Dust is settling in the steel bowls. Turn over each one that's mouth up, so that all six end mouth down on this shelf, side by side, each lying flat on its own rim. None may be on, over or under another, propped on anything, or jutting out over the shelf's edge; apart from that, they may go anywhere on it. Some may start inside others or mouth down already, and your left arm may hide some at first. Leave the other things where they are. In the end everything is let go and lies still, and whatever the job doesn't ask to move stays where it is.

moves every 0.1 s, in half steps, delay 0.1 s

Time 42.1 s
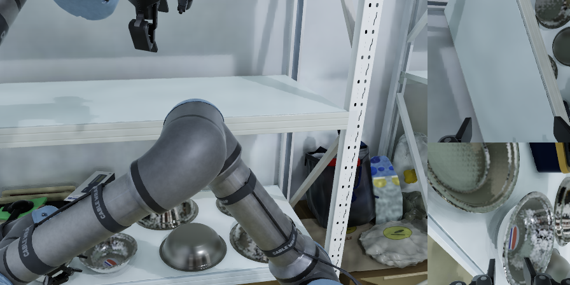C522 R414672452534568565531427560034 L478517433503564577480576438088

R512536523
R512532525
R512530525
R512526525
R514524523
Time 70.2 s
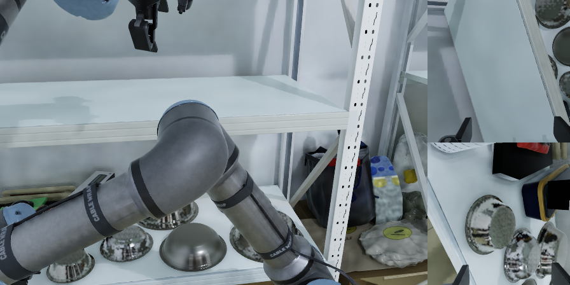C522 R394655442517564575513423563087 L478517433503564577480576438088

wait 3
R508504517
R528508559498506500500
R564516623498512500500
R611522696496520500500
R601520673496518500500
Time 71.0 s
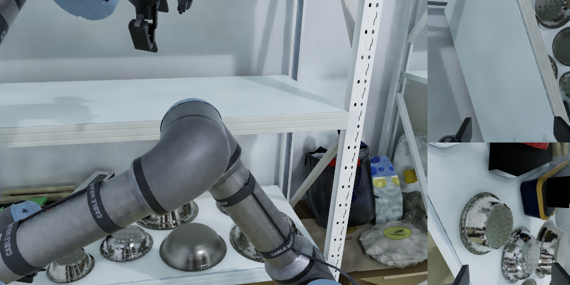C522 R399657451519565574515424563087 L478517433503564577480576438088

R647524720496524502500
R618518667496518502500
R672524712496524502500
R638518663498520502500
R704524707498526502500
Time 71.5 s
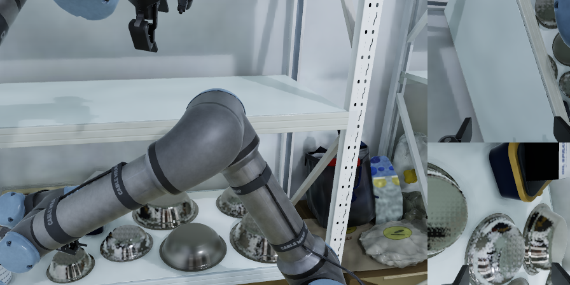C522 R419660480527567570522425563087 L478517433503564577480576438088

R663518657498520502500
R734522694498528502500
R686516645500522500500
R754518670500528500500
R700512627500522500500
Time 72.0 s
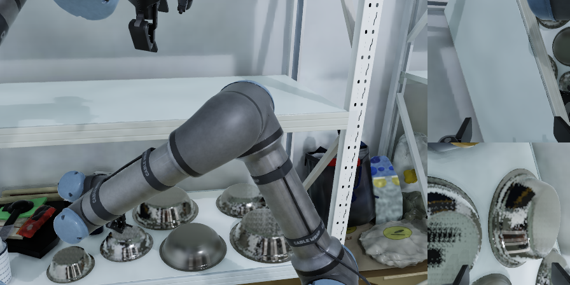C522 R448663506535567565530426560087 L478517433503564577480576438088

R761514641500526500500
R703510603500520502500
R757512606500524500500
R697508576500518500500
R738510574502522500500
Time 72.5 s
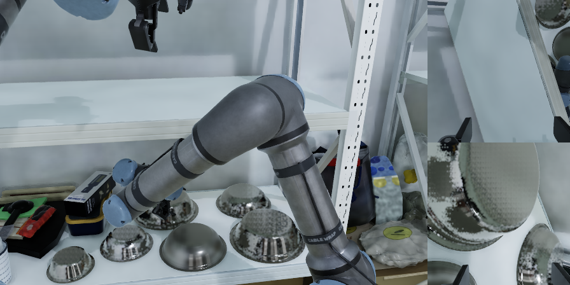C522 R483665524542568561538426556087 L478517433503564577480576438088

R751508565502524500500
R702506548502520500500
R691504537502518500500
R646502523502514500500
R603502514500510500500
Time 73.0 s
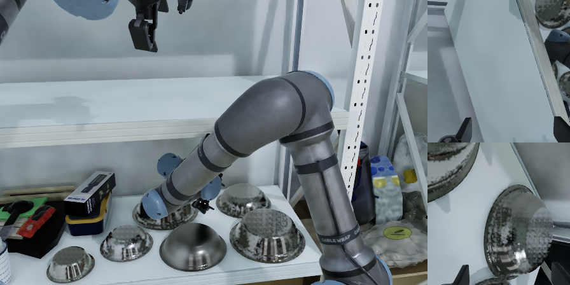C522 R514666532548567557543426551087 L478517433503564577480576438088

R565500509500506500500
R536500504
R518500502
R508500501
R504500500
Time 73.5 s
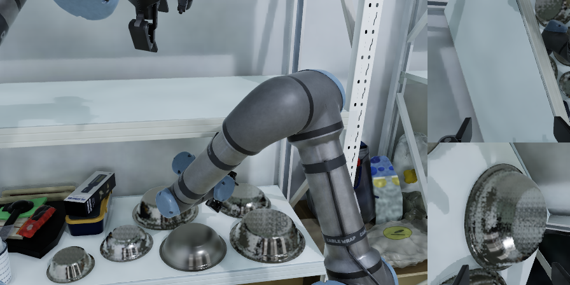C522 R522666533549567555544426550087 L478517433503564577480576438088

hold
hold
hold
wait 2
R500504500500500500460
R500508502500500500460
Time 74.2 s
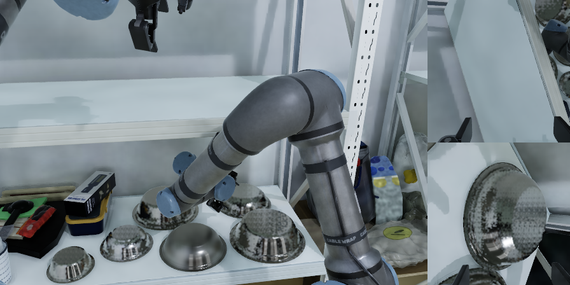C522 R522667533549567555545426550087 L478517433503564577480576438088

R498510502500500500460
R498514502
R500516500500500498460
R500518500500500498460
R500518500500500498460
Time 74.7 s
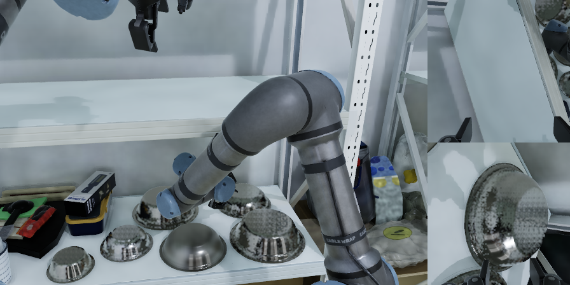C522 R522668534549567555545426550047 L478517433503564577480576438088

R500518500500500500460
R498518502500500500466
R498518502500500500480
R498524502500500500492
R498530502500500500493
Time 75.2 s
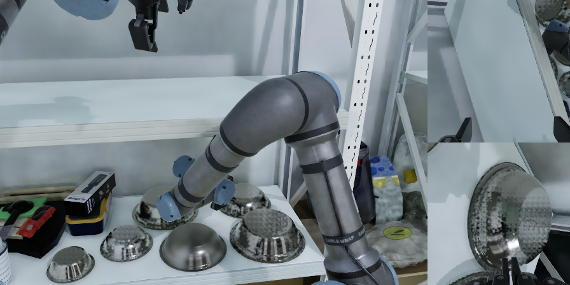C522 R522670534549567555545426550000 L478517433503564577480576438088

R498534502
R498538502
R498540502
R498540502
R498542502
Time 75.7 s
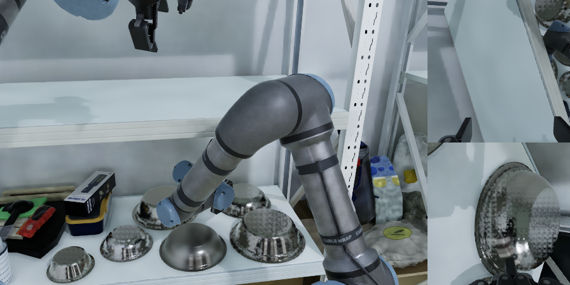C522 R522675534549567556545426550000 L478517433503564577480576438088

R500542502
R500542504
R502542504
R503538508
R507536513
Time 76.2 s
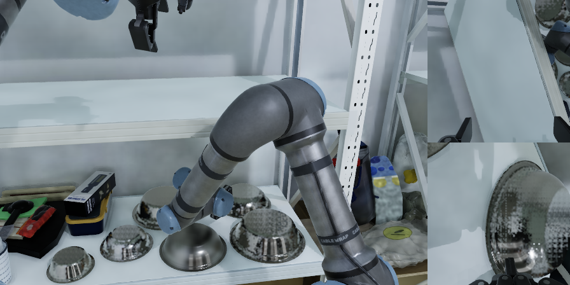C522 R521681535549567556545426550000 L478517433503564577480576438088

R507526515
R508518517
R508512517
R508508517
R508504517
